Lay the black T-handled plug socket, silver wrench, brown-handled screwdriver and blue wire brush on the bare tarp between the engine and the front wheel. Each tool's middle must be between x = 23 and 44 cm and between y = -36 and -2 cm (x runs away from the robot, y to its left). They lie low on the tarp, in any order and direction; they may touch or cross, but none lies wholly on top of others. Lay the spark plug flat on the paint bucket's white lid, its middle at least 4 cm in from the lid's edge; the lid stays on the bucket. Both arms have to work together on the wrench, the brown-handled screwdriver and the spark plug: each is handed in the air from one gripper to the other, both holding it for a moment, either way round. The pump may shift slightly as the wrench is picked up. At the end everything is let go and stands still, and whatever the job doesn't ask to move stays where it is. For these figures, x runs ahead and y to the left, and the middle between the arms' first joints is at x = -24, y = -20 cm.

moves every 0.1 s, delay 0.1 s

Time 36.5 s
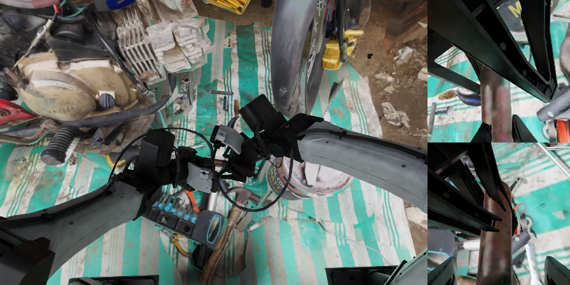C567 R505638289439578489525533591067 L501638295576557531492556418016

R499498500
R499497500
R499498500
R499498500500500501460
R499497500500500501460
R499498500500500501460
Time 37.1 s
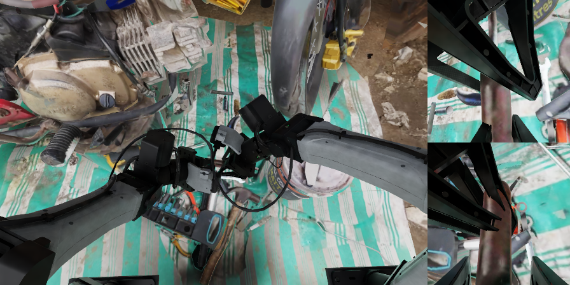C567 R505638289439578488525533591037 L501638295576557531492556418016

R499498501500500501472
R498497500500499501481
R498497500500499501481
R498497500500499502481
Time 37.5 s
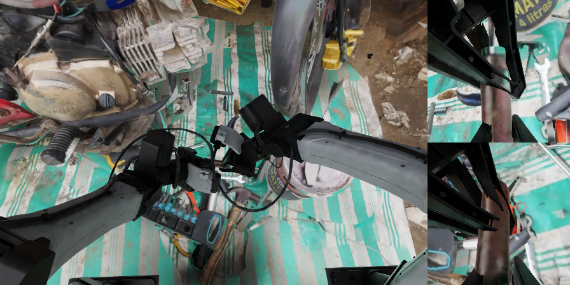C567 R505639289439579489525533591020 L501638295576557531492556417016

R498497500
R498497500
R498497500
R498497500
R498497500 L500500501501500500530
R498497500 L500500501501500500530
R498497500 L499500500500500500521
R499498501
R500498502
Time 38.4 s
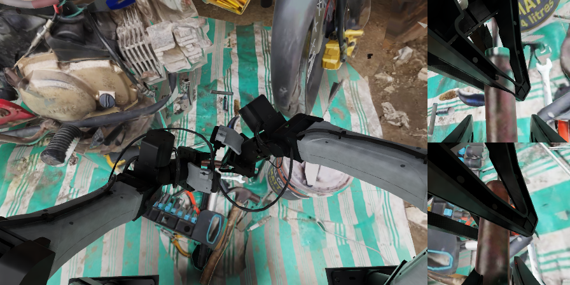C567 R504638289438578487524534591020 L501638295576557531492557418045

R500499502
R500499502 L488496490498498501500
R500499502 L478491481496496501500
R500499502 L472484477496494501500
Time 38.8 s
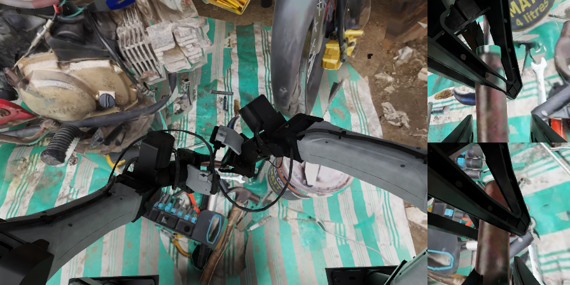C567 R504638289438577487523534591020 L499639292575559530491554416045

R497505517504505499490 L490486483497492500500
R494510532508509498490 L508497484495491500500
R491515542509513497490 L519506484491488501500
R495512534506512497490 L514504490492488501500
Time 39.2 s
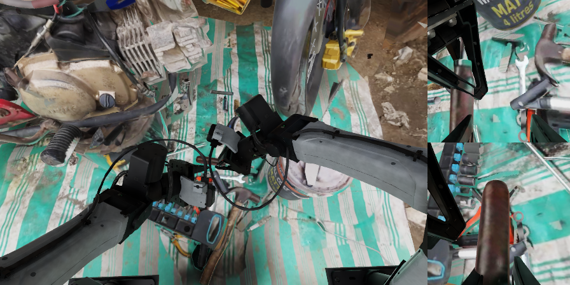C567 R501640293437577492524530592020 L497637285573562530494550413045

R497513535507514496490 L511509492491485502500
R496513541508516497490 L512514490489484503500
R496514543508516497490 L513518486487485503500
R497517544508518496490 L516518487486482503496
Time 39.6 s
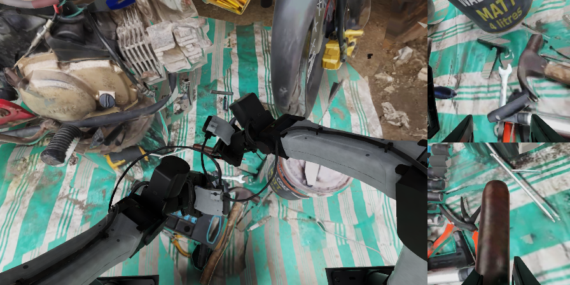C567 R498645303437578504534522592020 L503641279568567530500541409045

R496516546509519496490 L521514488487480503500
R496514545509518496490 L523509491488481502500
R495513545509518496490 L523506494489480502500
R494513546510519496490 L525504495490479501500
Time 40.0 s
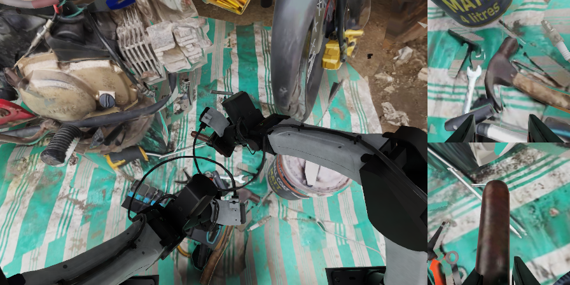C567 R495652315441578519546513588020 L510648271560575526508527404042

R494511544509518497490 L524504495491480501500
R492511543509519497490 L524505493490480501500
R488511543510519497490 L525506492490479500500
R487509540510517497490 L526504493492481499500
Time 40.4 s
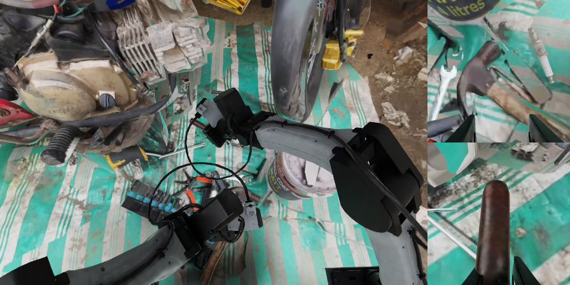C567 R491657328447577534558504581020 L517653264553581525519517403042

R488512539510517497490 L526506492491480500495
R489514540511518498490 L528507490490480501495
R493513536509516498490 L527505492491482500500
R497521526506513498490 L526512495494484497500
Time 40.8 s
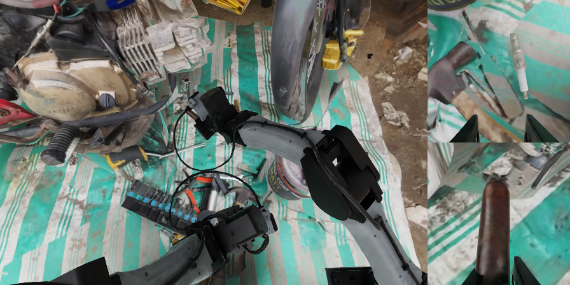C567 R485663339453574548567496574020 L524658258546586522532507405037

R498526520504510499490 L525520498496485496500
R500522514503508499490 L520519500497488497500
R501519509502506499490 L514508504499491497500
R501512507502505500490 L513495508501494496500
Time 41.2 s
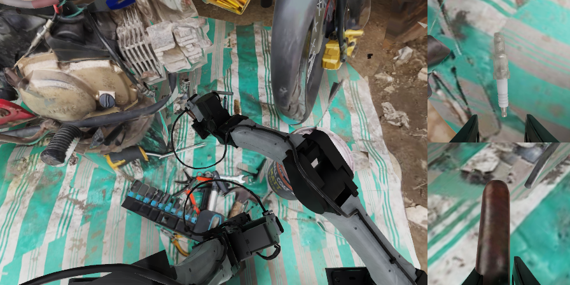C567 R484672344457574552571492570020 L528666254543588520541501409037

R501508507503505501490 L513491507501496496500
R503509506502505500490 L513492505501498496500
R504507505501505499517 L512493505501498496500
R504505505501505499517 L512493505501498497500
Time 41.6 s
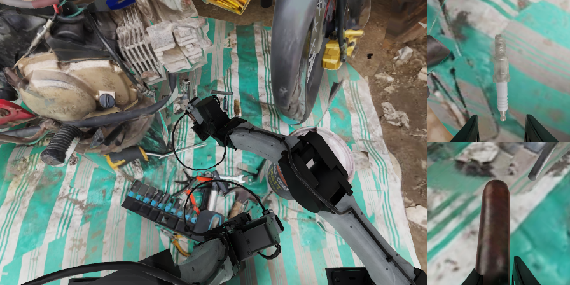C567 R483676345457574553572492569021 L529666254543588521543500410037

R505505504501505499514 L511493504501498497500
R505506503500505499500 L511493504501498497500
R505506503500505499500 L510494504501498497500
R505505503500505499500 L510494505501498497500
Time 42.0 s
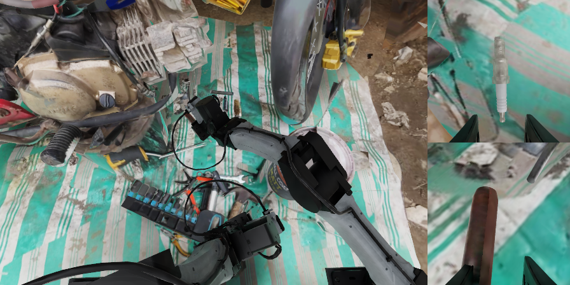C567 R483675345457573553572492569035 L529666254544588521543500410037

R506490502501504500500 L510494505501498497500
R506476500502504500500 L510494505501498497500
R507462499503504501500 L510494505501498497500
R506458500503504501500 L510494505501498497500
R503446502505504503500 L508495504
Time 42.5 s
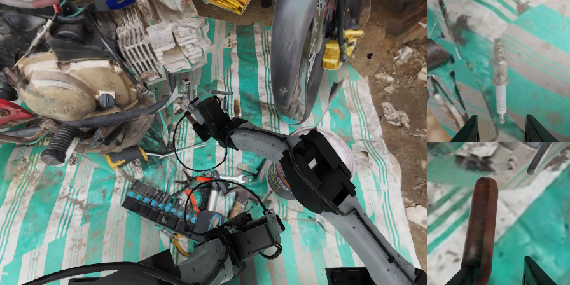C567 R485674343458574552572492569035 L530665255544587521544500410037

R503443502505504503500 L505496503
R504446501505504503500 L502499502
R504455500504504502500 L502499501
R504468500503504501500 L502499501
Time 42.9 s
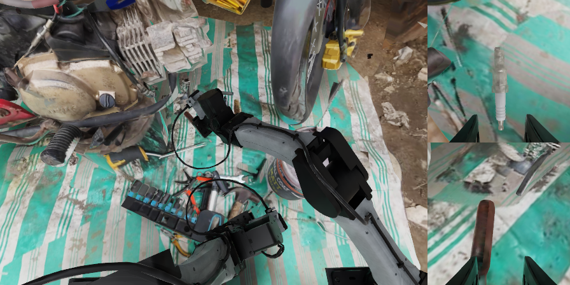C567 R485663343456572554572492569035 L531665255546586522544499410037

R504478501502504501500 L502499501
R505488499501504500500 L501499501
R506493499501504499500 L501499502
R506495499500504499500
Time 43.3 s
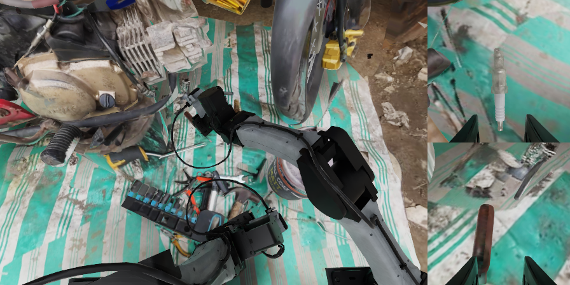C567 R485661343456572554572492569035 L531664255546586522544499410037

R505495499500504499500
R505498499500504499500
R506500499500504498500
R506503499500504498500
R507505498499504498500
R507505498499504498500
R507505498499504498500
R506505498499504498500
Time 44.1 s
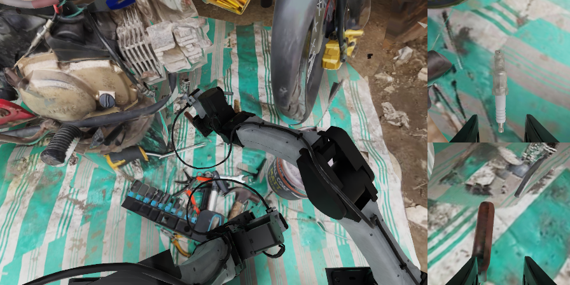C567 R485662342456572554572492569035 L532664256546586522545499411037

R506505498499504498500
R506504498500504498500
R505504498500503498500
R505504498500503498500
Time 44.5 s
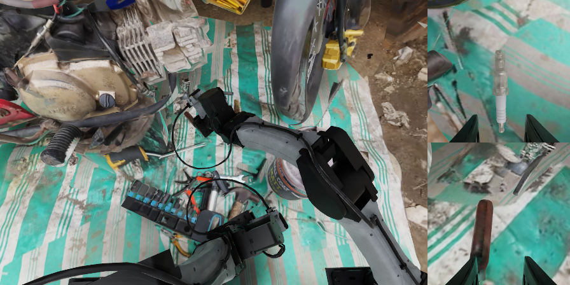C567 R486662342457572554573492568035 L531664256546586522545499411037

R504501499500503499500
R504501499500503499500
R504501499
R504502499
R504502499
R502499500
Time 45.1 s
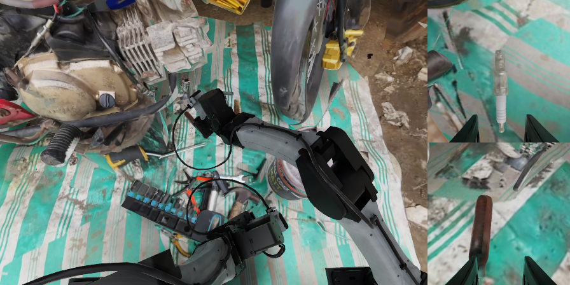C567 R486663342458573554573491568035 L531664256546586522545499411037

R502499500
R502499500
R502499500
R502499500
R502499501
R502498500
R501498501
R501498500
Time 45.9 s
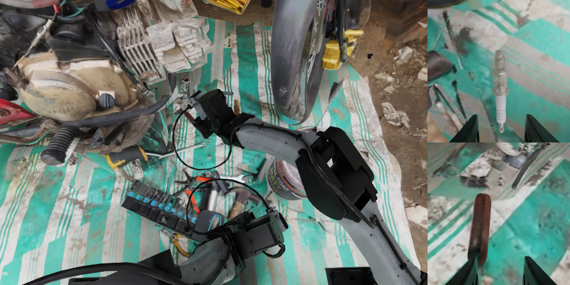C567 R487663342459573555574491567035 L531664256546586522545499411037

R500497501
R500497501
R500498501
R500497501
R500497501 L500513499499500501500
R500497501 L500527498499500502500
R500497501 L499531498
R500497501 L498527498
R500498501 L501519499
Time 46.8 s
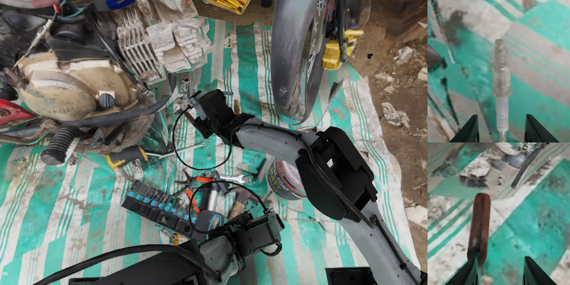C567 R487663342459573555574491567035 L531672255544587521545500411037

R500497500 L501516499
R503484495502497501500 L500512499
R506470490504494501500 L499510499
R507453487505492502500 L496511497
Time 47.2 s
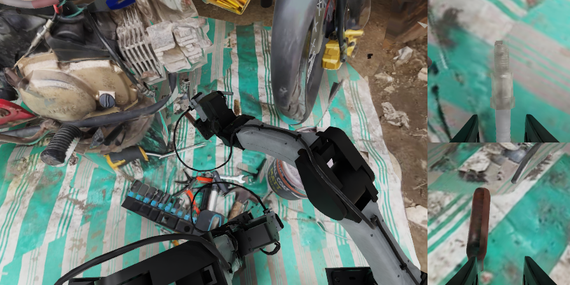C567 R489665340461574554574491567035 L533676256546586523545500411037

R500443495508492504500 L494511496498501502500
R504438497509491505500 L493511495498501503463
R512445492507490503500 L493511495498501503463
R519452487506489501500 L491511494498501503486
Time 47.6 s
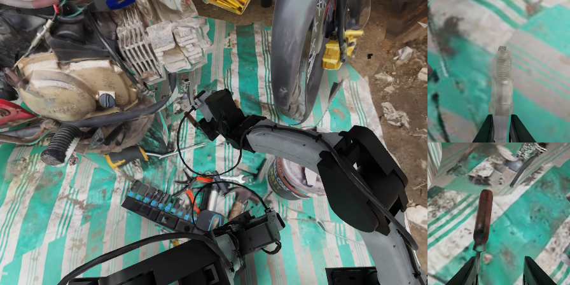C567 R491654335457572555570488570035 L534676257547585524545500411012

R516458493506490501500 L491511493497501503491
R518458492506490501500 L490511493497501503491
R520458487505489500500 L491511493497501503491
R522456481505487500500 L491511493497501503491
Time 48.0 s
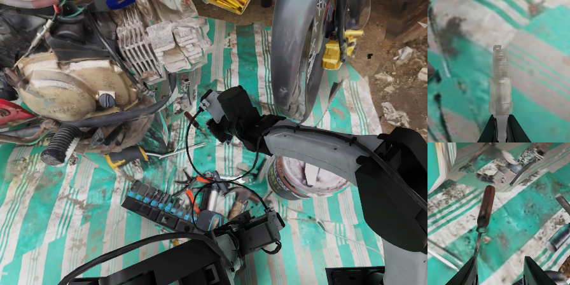C567 R497645330453571553564486575035 L534676257546585524545501411010

R516459486505489501500 L491511493497501503491
R516460485505489501500 L492508494497501503491
R518463481505488500500 L493506494498501502491
R521462477504487499500 L495503495
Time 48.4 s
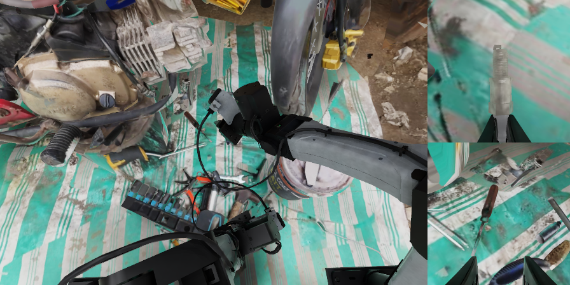C567 R503636324449570550557483580035 L534676257546585524545501411010

R516464483505489500500 L495502495498501501491
R515462483506488501500 L495502495
R518464480505487500500 L495502495
R522463476505487500500 L495502495
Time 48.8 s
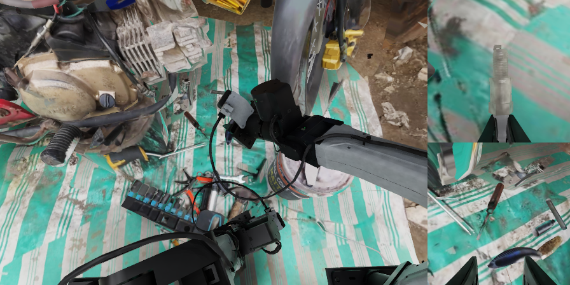C567 R509627317446570547549480585035 L534676257546585524545501411010

R516465483506489501500 L495503495
R522460476506486501500 L497483496498501500491
R530457466506483500500 L499463497499501499491
R539451460508480500500 L503442502498502495491
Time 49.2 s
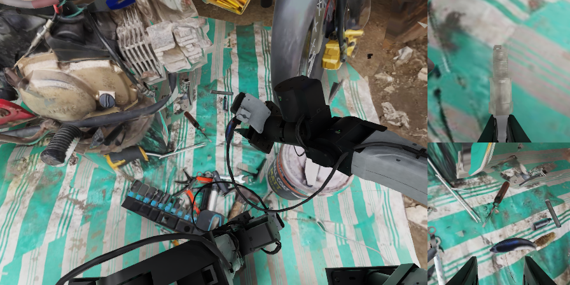C567 R517618309443570543540478589035 L532675256544587523545500411010

R538445458511478501500 L509428509497504491491
R534456462511479501506 L512433509494506489491
R530469467509481501506 L518440509493508488491
R528479470508483500500 L522444504491509487491
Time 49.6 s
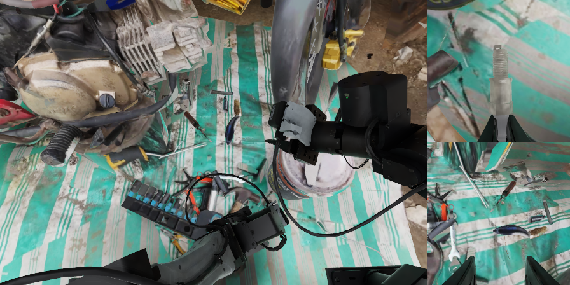C567 R531603296438568538525472592040 L531658257545588516543494410010

R519486478506486500500 L519457501494508488491
R520488479507487501506 L520454501494508487491
R526492477506487501506 L518452501492509488491
R533493473507487501500 L520444503491509487491
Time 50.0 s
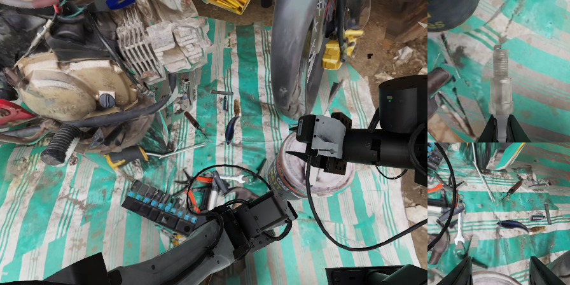C567 R540600289435568534515468593045 L534649257550586504538482409010

R521491480507489502500 L520450504495508486491
R519495480508488502507 L519450502494508486491
R524501477507488501507 L516450499492508488491
R532504474507488500500 L517444501491508487491
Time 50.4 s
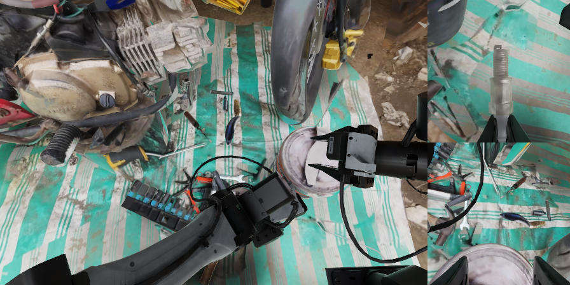C567 R550599283434568532509465593051 L537639257555583492532471410010

R520499481508489502500 L517451502494506487491
R514502478510486502505 L513463501497505488491
R513509471509485502505 L508475500499504492491
R517514466509485501500 L505479501501503493491
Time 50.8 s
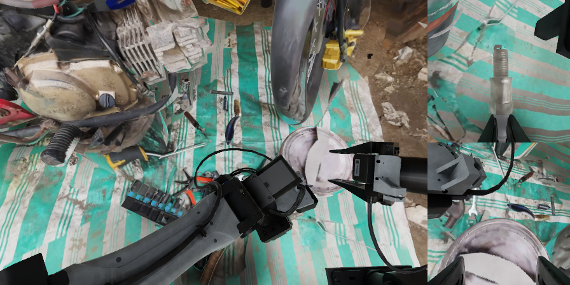C567 R559603276433568530502462592056 L540630257559579483527462412010

R510507476510487502500 L506479503502502493491
R500509477510486502500 L508484501502502494491
R494515472509485502500 L509488499502503494491
R493522466508486502500 L511492497501503495491
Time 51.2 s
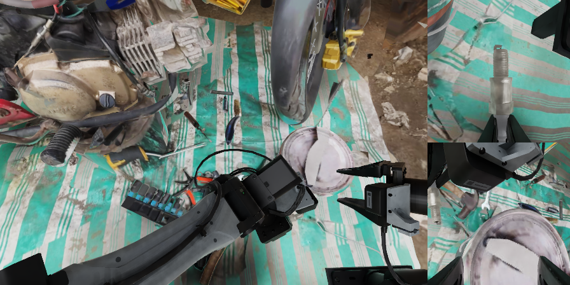C567 R564608268432568527492456590057 L540630257559579482526461412010

R494515474506489502500 L510493497501503495491
R489516478506489502500 L508493498501503496491
R483521479506489501500 L508493497500503496491
R480527476505489501500 L507494497500503497491
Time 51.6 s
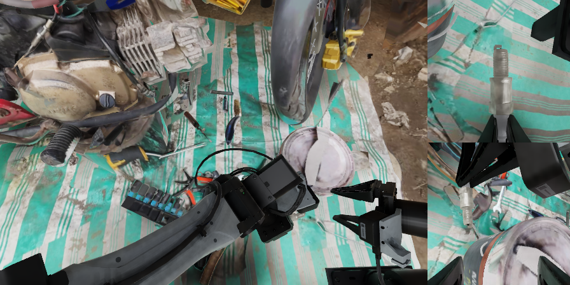C567 R562615260430567525482450585057 L540630257560578483525461411010

R486521482502493500500 L507494497500503497491
R487518491 L507494497500503497491
R485515499497500501500 L507493498500503496491
R486516499495502501500 L507493498500503496491
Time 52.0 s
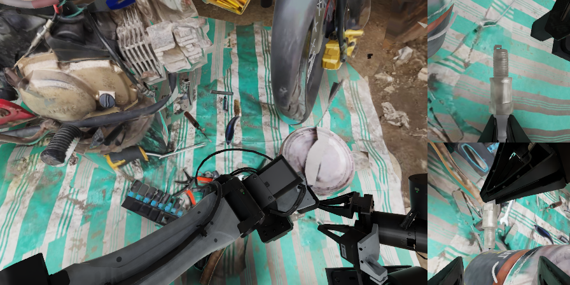C567 R556622256428566522473445579057 L540630257560578482525461411010

R489516499494503500500 L506494498501502497491
R491515499493503500500 L506494499501502497491
R493513499494502500500 L506494500501502497491
R494511499495502500500 L506494500501501497491
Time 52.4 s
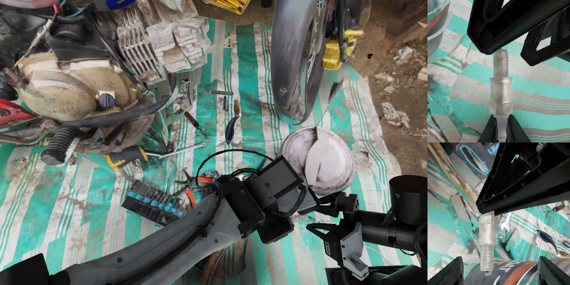C567 R552626257428566521474446580057 L541630256560578482524460411010

R494510498496501500500 L506494500501501497491
R494509498496501500500 L506494500501501497491
R494510498496500500500 L505494501501501497491
R496508499497500500500 L505494501501501497491
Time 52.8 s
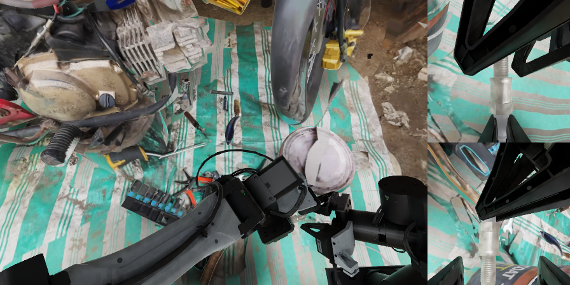C567 R550629257428566520474447581057 L541629256560577482524460411010

R498506498497500500500 L504495500
R499503498 L504495500
R499502498 L504495500
R499502498 L504495500
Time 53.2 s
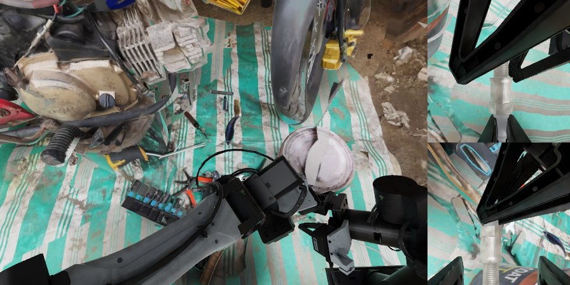C567 R549630257428567519474448582057 L541629256561577482524461411010

R499502498 L504495500
R499502498 L503496500
R499502497 L503496500
R499500498 L502497500
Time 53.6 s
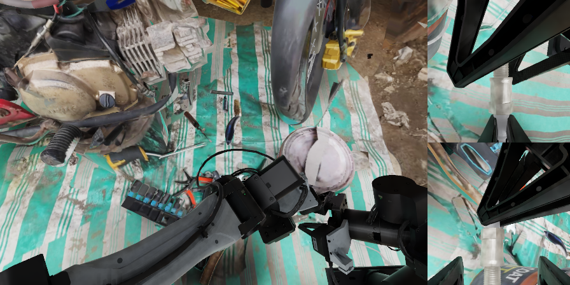C567 R549630257429567519474449582057 L542629256562577482523460411010

R499499498 L501498500
R499499499
R499499499
R499499499
R499499499
R499499499
R499499499
R499499499
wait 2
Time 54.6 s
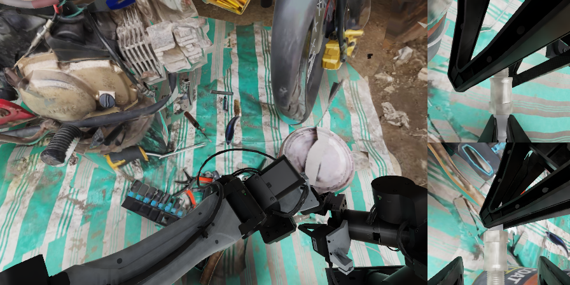C567 R549630257428567519474449582057 L542628256562576481522460411010

hold
hold
R500500500500500500460
R500500500500500500460
